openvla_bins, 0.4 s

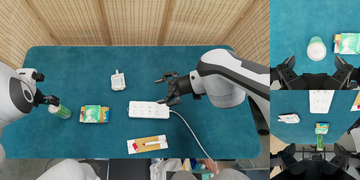R 100 9 663, -79 23 56, 1 93 -37, 84. L -396 67 682, 0 38 93, 100 -2 1, 85. Camera 854, 0 -37 -93

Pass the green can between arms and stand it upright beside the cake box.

128 128 128 128 128 128 254 128 128 128 128 128 128 254
